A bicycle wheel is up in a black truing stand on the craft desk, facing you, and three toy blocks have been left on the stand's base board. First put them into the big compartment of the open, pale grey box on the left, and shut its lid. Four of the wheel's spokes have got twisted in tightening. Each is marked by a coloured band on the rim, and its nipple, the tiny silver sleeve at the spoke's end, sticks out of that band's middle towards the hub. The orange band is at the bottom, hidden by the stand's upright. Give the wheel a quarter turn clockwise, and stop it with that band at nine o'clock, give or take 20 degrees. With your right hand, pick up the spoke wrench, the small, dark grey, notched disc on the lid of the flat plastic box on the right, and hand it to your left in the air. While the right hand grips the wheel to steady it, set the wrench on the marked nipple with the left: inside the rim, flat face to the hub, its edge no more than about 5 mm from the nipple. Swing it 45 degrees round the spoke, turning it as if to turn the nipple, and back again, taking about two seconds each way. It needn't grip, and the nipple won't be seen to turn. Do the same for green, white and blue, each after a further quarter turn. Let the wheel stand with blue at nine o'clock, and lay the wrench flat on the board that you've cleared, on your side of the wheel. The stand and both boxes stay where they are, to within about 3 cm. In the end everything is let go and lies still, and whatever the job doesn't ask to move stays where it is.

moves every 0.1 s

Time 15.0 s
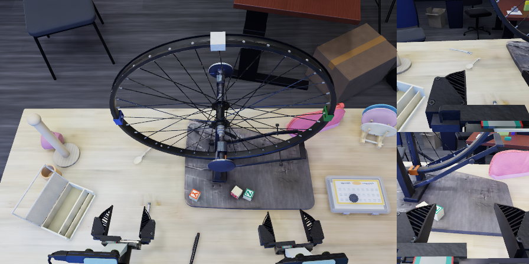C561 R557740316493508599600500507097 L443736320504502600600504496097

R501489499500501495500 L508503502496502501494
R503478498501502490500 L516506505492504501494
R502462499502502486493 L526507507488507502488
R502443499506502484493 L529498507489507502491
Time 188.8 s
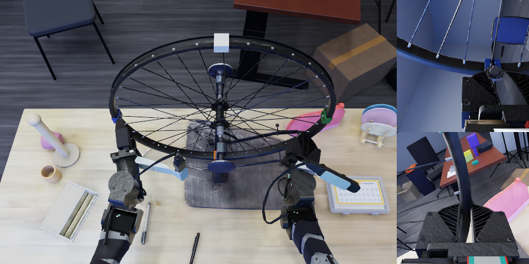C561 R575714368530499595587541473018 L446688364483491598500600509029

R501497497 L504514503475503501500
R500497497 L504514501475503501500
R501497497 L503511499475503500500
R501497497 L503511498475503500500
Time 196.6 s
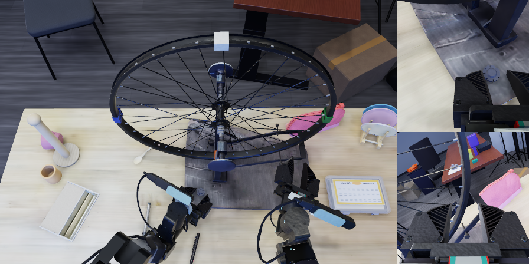C561 R568714346530498595587540473045 L498770342546543577585501448045

L493494491497500503500
L491487488496500503500
L489482486496500503500
L488480482495500504513
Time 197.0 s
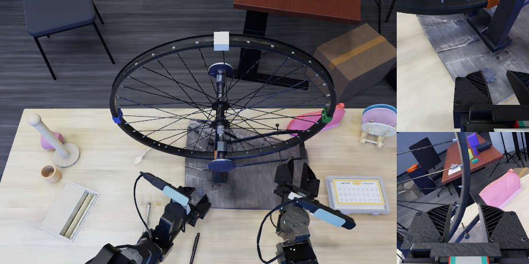C561 R568714346530498595587540473045 L497763340547542578585501448048

L485483479494499505513
L485485478493499505517
L486488480493499505510
L488493482493500505506
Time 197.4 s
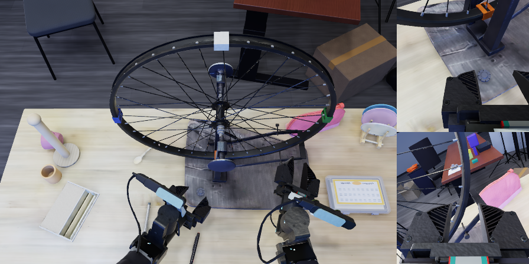C561 R568714346530498595587540473045 L495754336548541578585501448067

L490499487494500505500
L493497491496499504507
L495493495498499503507
L496488496
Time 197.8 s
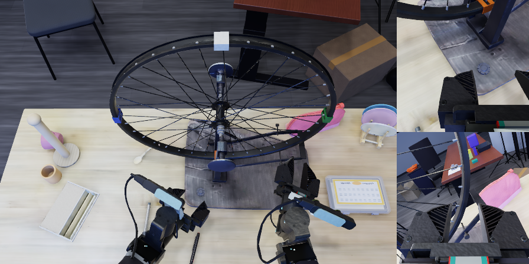C561 R568714346530498595587540473045 L493754333546545576585501448074

L498485497500500501500
L499483498501500500500
L499481500
L499479500502500500500
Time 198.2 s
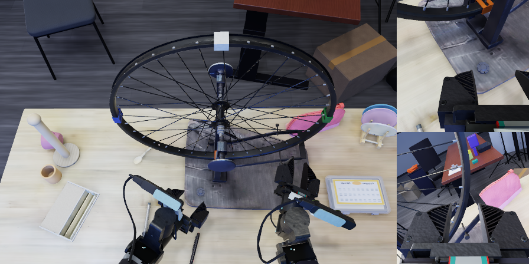C561 R568714346530498595587541473045 L492752332547545576585501448074

L499480501
L499483501
L499486501
L499488501
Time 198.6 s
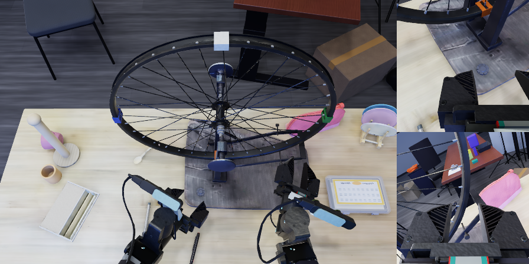C561 R568714346530498595587540473045 L492750332547544577585501448074

L499487502
L500488502
L499494501
L498501499
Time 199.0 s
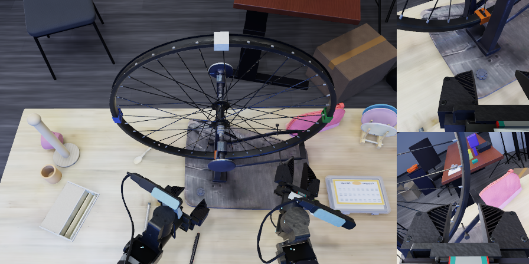C561 R568714346530498595587540473045 L492746333547542577585501448074

L498504499
hold
hold
hold
